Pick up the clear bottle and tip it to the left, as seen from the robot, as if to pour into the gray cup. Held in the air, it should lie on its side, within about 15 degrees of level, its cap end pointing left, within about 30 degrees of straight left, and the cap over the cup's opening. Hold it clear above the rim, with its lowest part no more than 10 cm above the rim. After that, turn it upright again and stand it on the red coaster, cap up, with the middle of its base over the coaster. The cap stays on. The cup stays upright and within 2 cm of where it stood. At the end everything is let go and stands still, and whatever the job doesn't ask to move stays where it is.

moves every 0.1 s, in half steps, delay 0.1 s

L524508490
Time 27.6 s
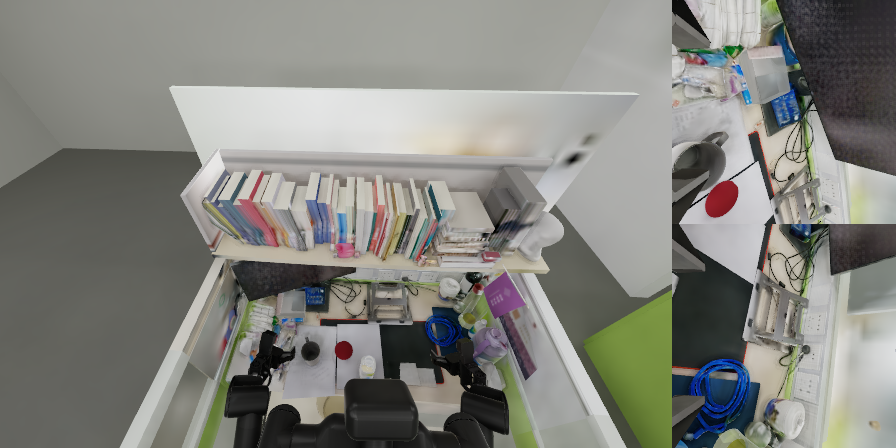C545 R606776350480558579597502523107e597767233 L446777354526560575595499467107e437764237

L549516481502502499500
L566522471502506496500
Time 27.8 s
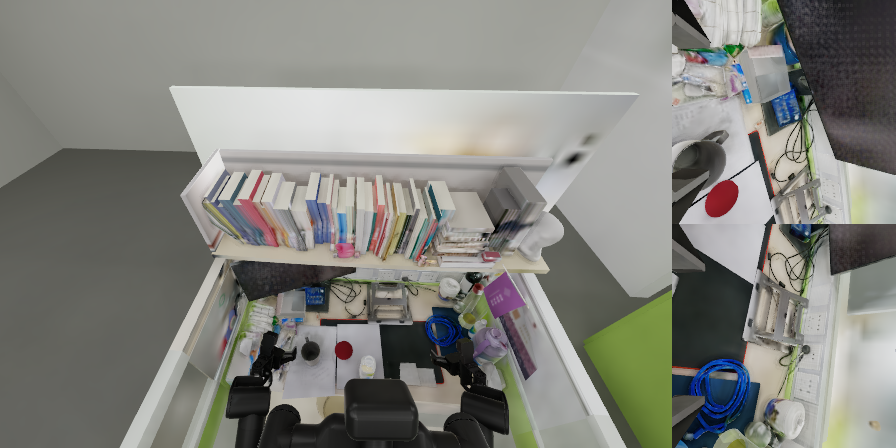C545 R606776350480558579597502523107e597767233 L447777354526560576595500468107e437764236

L567524468504508495500
L569524467504508495500e504468440
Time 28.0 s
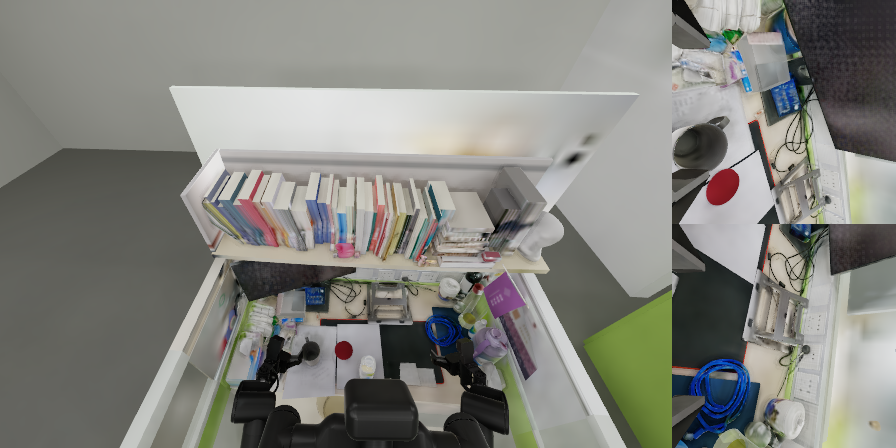C545 R606776350480558579597502523107e597767233 L455779351528558576594499465107e441762230

L544518477e490472462
L543520475502506499500
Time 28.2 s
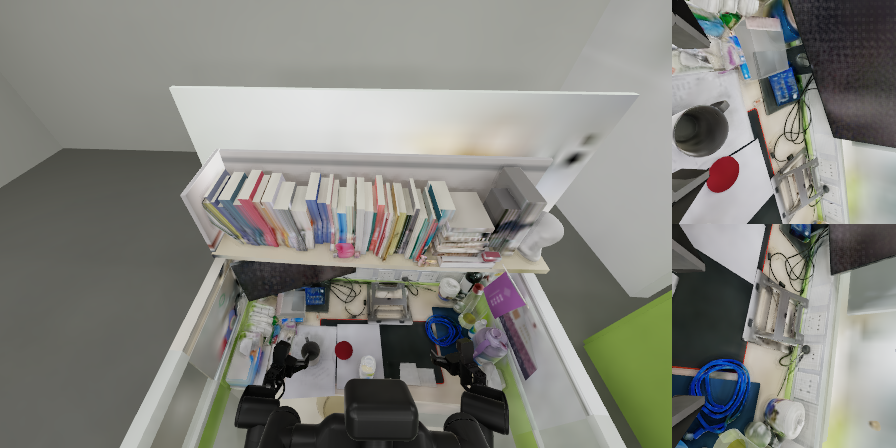C545 R606776350480558579597502523107e597767233 L461781348531556577593498464107e441760225

L554520473508508498500
L567530463504510495500
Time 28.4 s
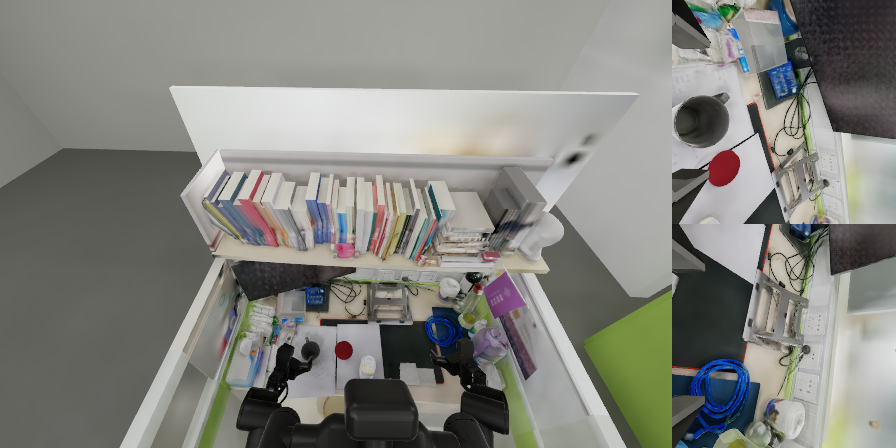C545 R606776350480558579597502523107e597767233 L465782346533554578592500461107e441757222

L540524474500506496500e484474477
L542520478502506496500e477474484
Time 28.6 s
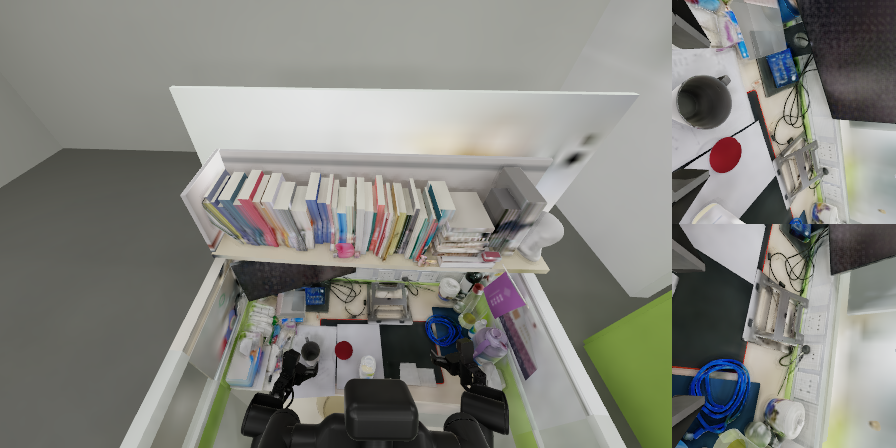C545 R606776350480558579597502523107e597767233 L471785343536552577591499459107e441754218

L552522474505508497500
L567530463504510495500
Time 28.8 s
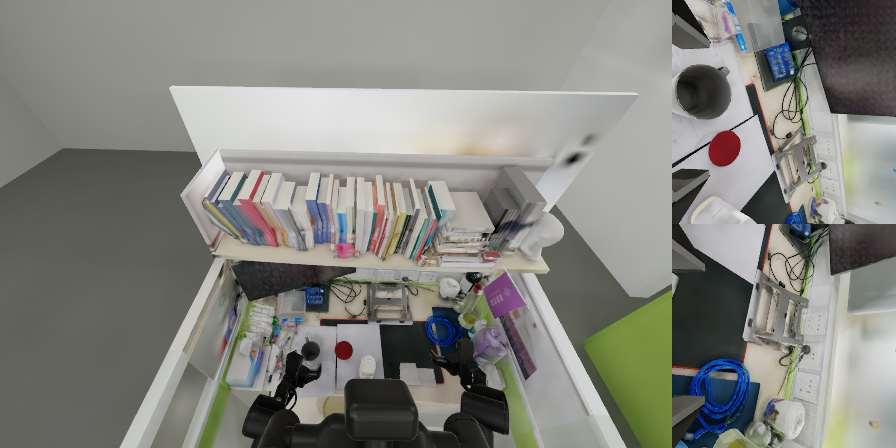C545 R606776350480558579597502523107e597767233 L475786342538550578590499457107e439752216

L541522476502506496500
L543522475502508496500
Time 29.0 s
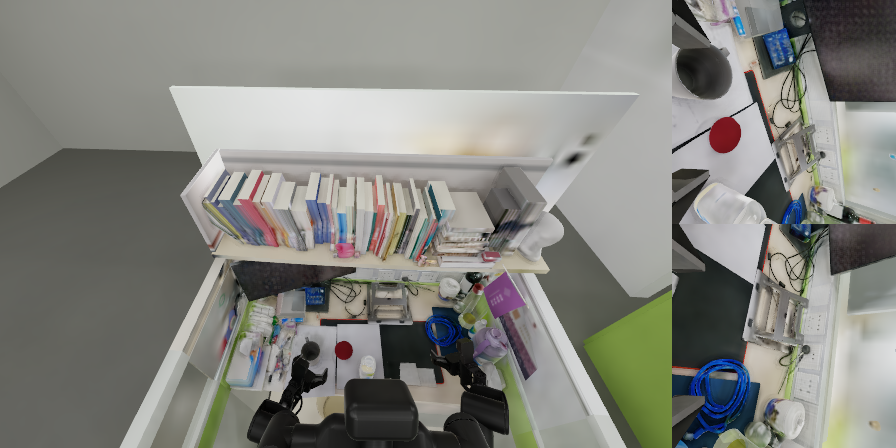C545 R606776350480558579597502523107e597767233 L481788339541548578589498454107e439750214

L554522473507508496500e484486496
L565530464504510495500e484486496
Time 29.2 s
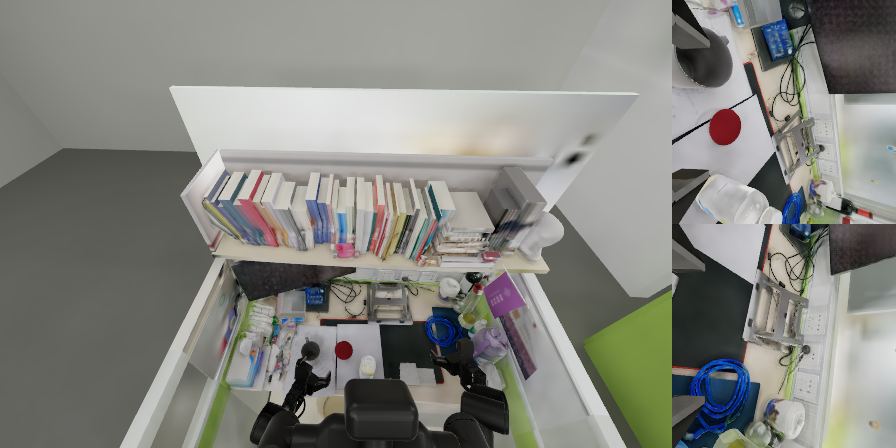C545 R606776350480558579597502523107e597767233 L485790337543546578588498452107e438749213

L542522473501508497500
L542520478504508495500
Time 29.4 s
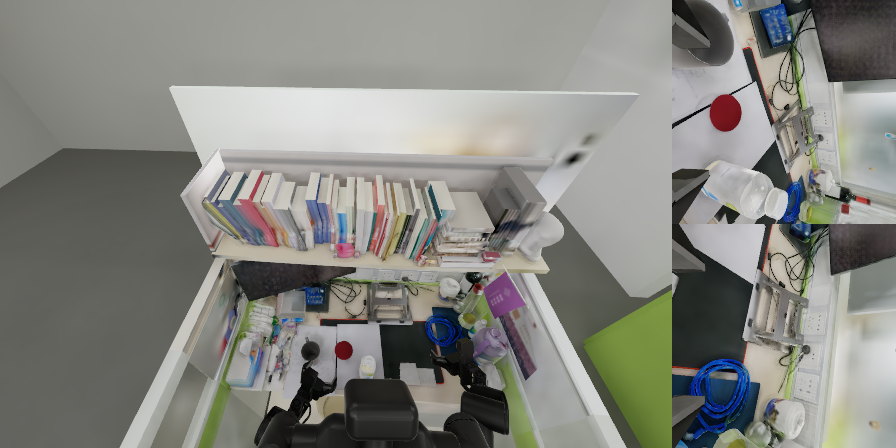C545 R606776350480558579597502523107e597767233 L490792334546544577587498450107e437748213

L552522474509510495500
L564532467507512496500
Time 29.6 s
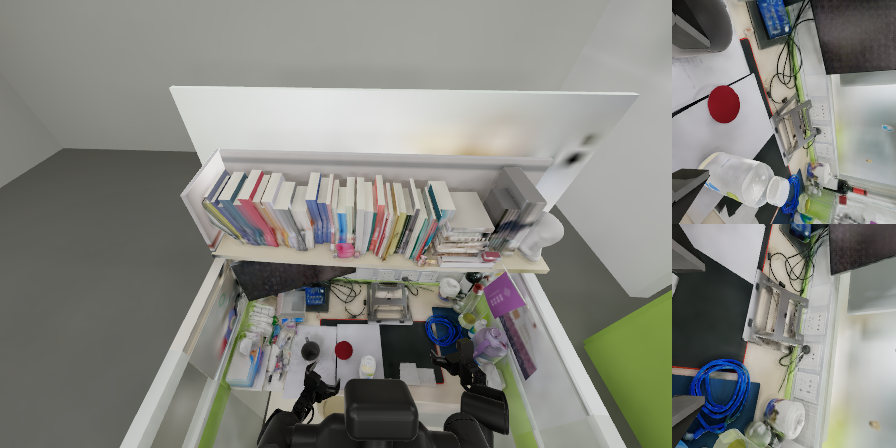C545 R606776350480558579597502523107e597767233 L495794332549541577585498447107e437748213

L541518479503506498500
L543518482506508494500
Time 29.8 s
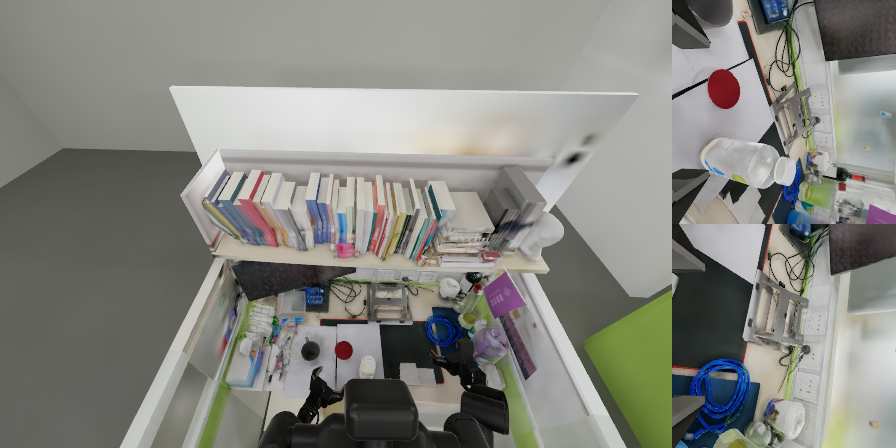C545 R606776350480558579597502523107e597767233 L500796329552539576583498444107e438748213

L552520481510512494500
L554528478509512495500
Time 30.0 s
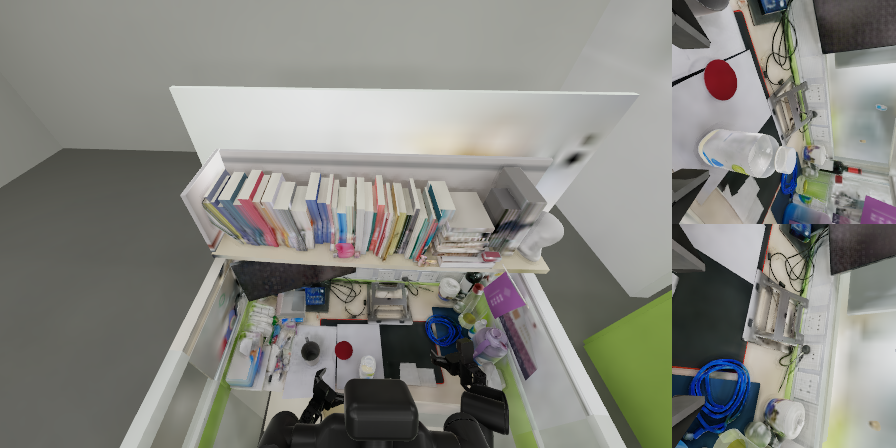C545 R606776350480558579597502523107e597767233 L504797328554536576582498442107e438748213

L544518484507510496500
L534514492505508497500
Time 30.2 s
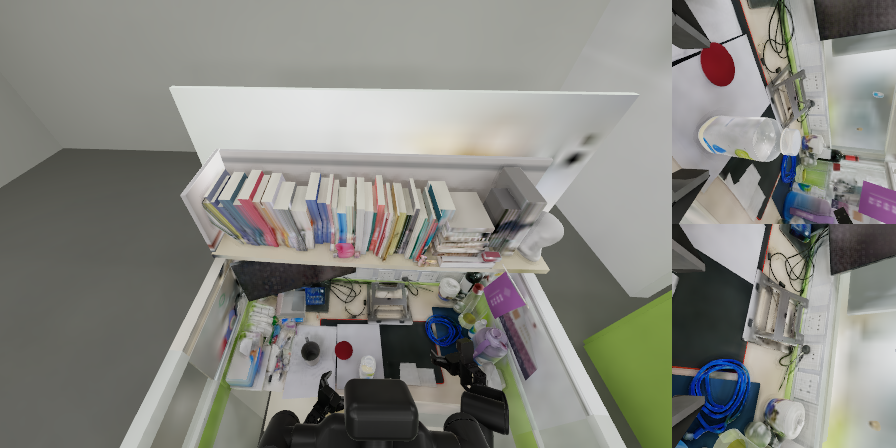C545 R606776350480558579597502523107e597767233 L510800325559532574578499438107e439750215

L530512499505506497500
L526510501505504497500
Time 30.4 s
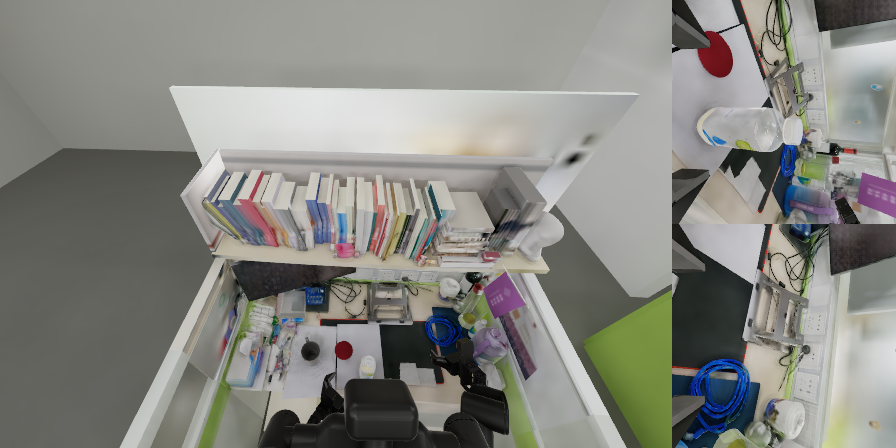C545 R606776350480558579597502523107e597767233 L513801324561531573577499436107e440751215

L522508501503504498500e497512518
L517506502e493510516
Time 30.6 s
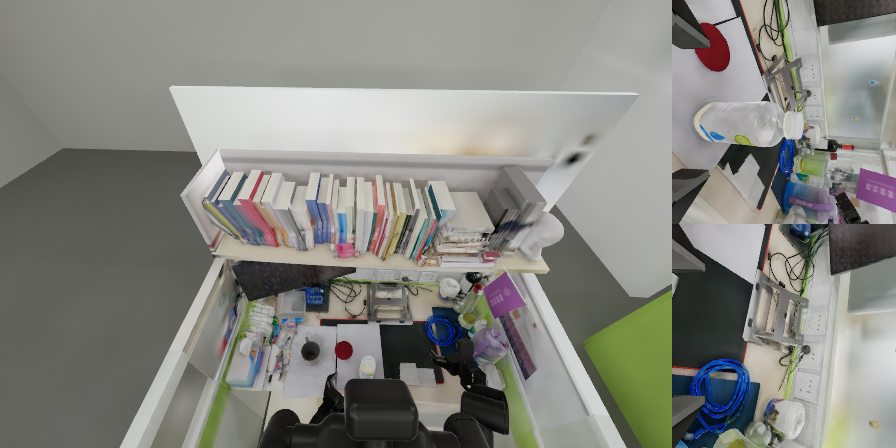C545 R606776350480558579597502523107e597767233 L515802324562529573576499435107e441753217

L513504502502504499500
L512504500
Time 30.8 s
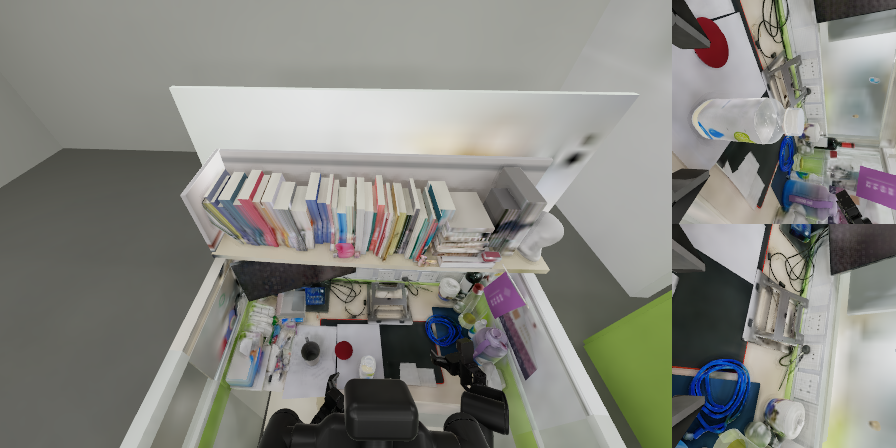C545 R606776350480558579597502523107e597767233 L517803324563528572575500434107e440754218

L510504501503502498500
L512502500
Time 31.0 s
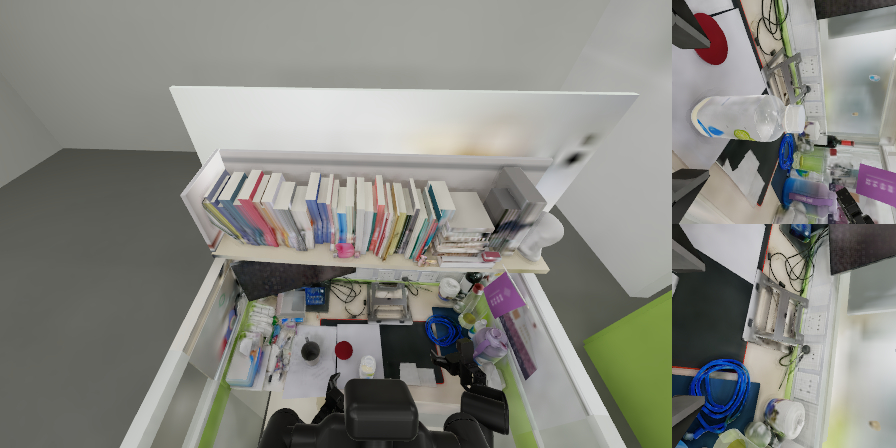C545 R606776350480558579597502523107e597767233 L518804324564527572575499434107e440755219

L510504501502502499500
L507502500
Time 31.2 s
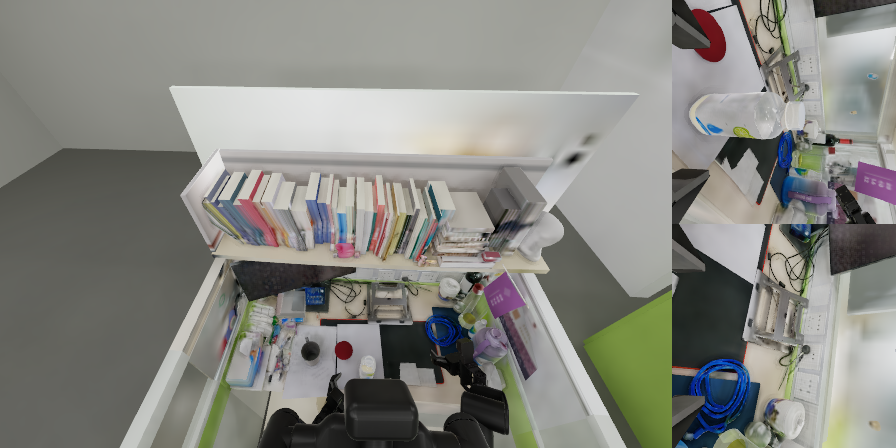C545 R606776350480558579597502523107e597767233 L520804324564526572574500433107e440755220

hold
hold
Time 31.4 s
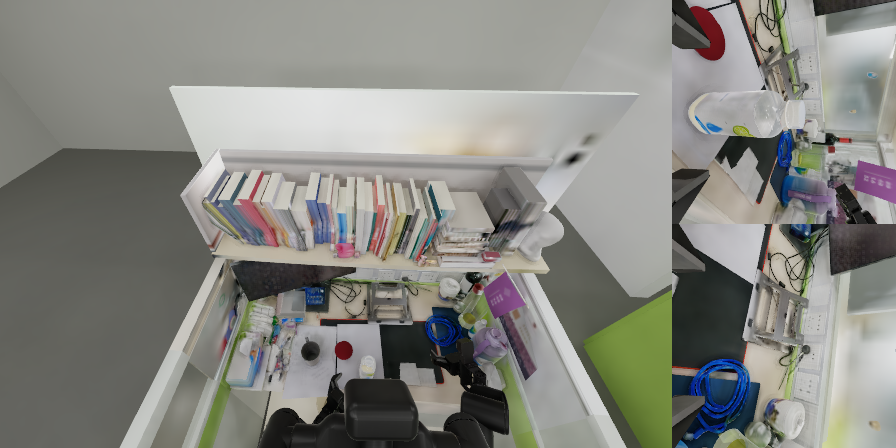C545 R606776350480558579597502523107e597767233 L520804324565526572574500433107e441756220

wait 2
L517502518
L535506535
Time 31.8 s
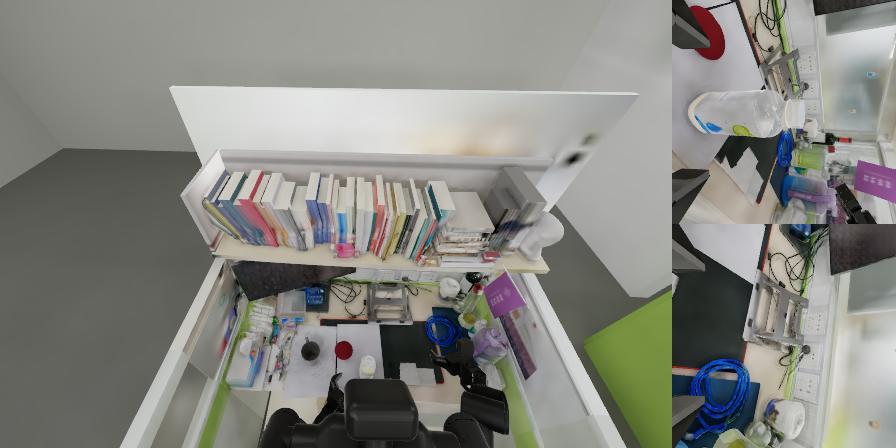C545 R606776350480558579597502523107e597767233 L520804324565526572574500433107e441756220

L547508549
L550510550
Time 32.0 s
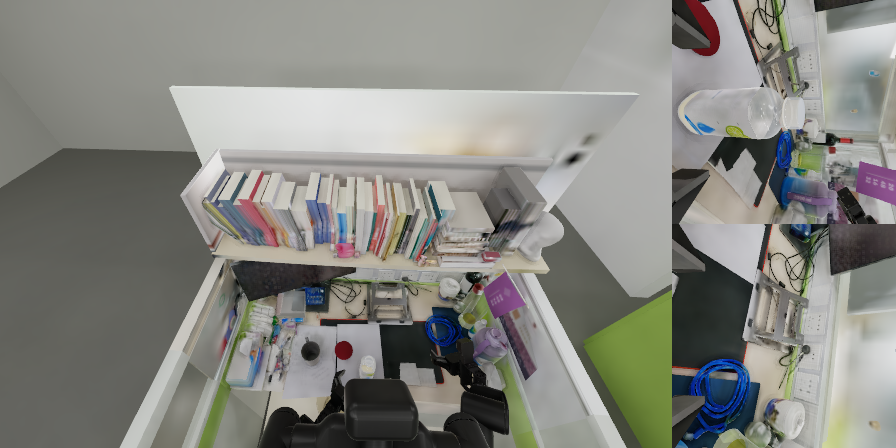C545 R606776350480558579597502523107e597767233 L524805329565526572574500433107e444759223

L535506535e506528545
L530506531e497524546
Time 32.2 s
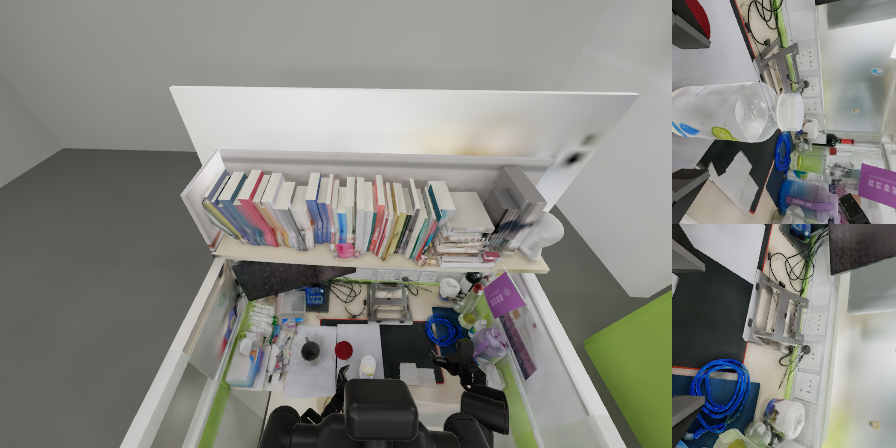C545 R606776350480558579597502523107e597767233 L529806333565526572574499433107e447763227

L529512530
L529508530
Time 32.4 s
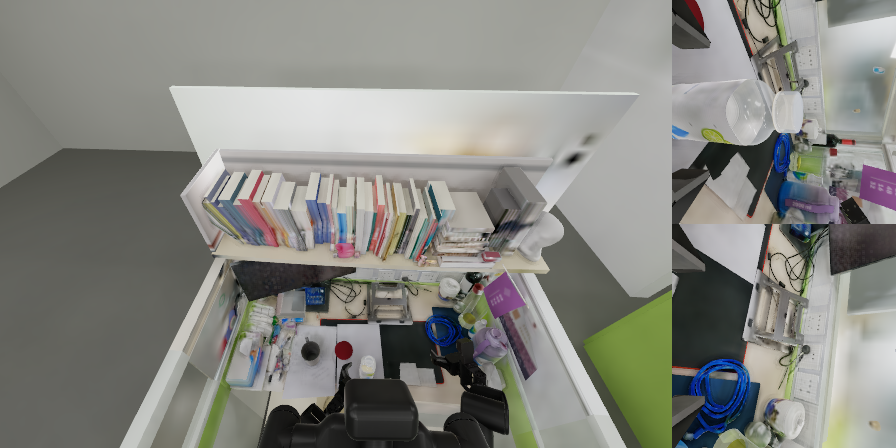C545 R606776350480558579597502523107e597767233 L532807336565526571574500433107e447765231

L521506525
L511504515e489510529
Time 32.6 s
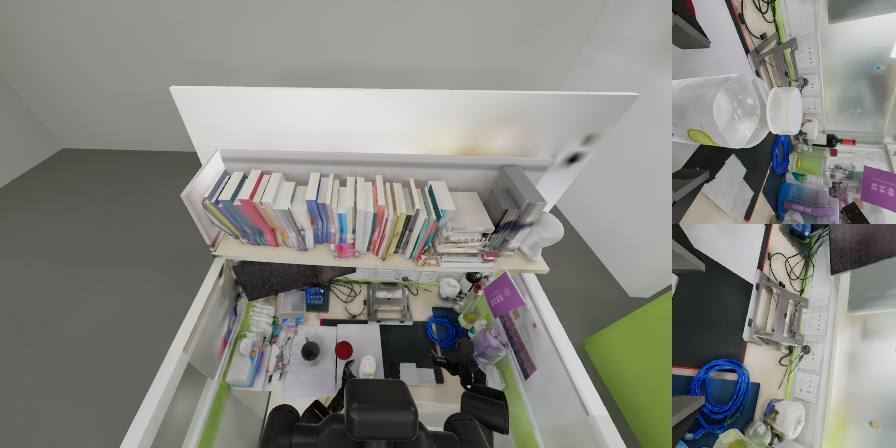C545 R606776350480558579597502523107e597767233 L534808339565526571574500433107e449767234

L510504513e483508531
L512506512
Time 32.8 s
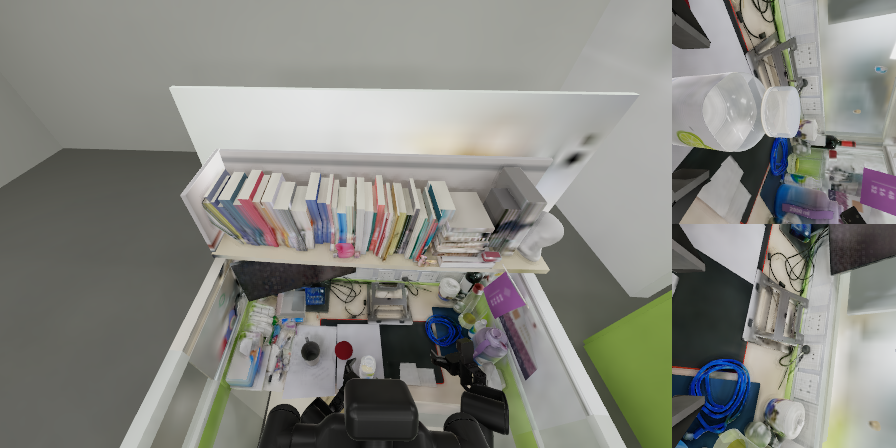C545 R606776350480558579597502523107e597767233 L535808340565526572574499433107e449768237

L512504512
L508504509
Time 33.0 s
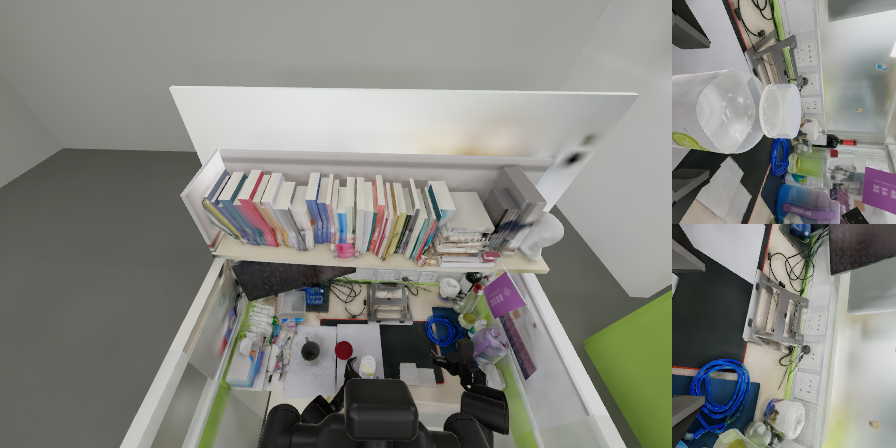C545 R606776350480558579597502523107e597767233 L537809341565526571574500433107e448769239

L507504508e491504521
L507504508e488504523
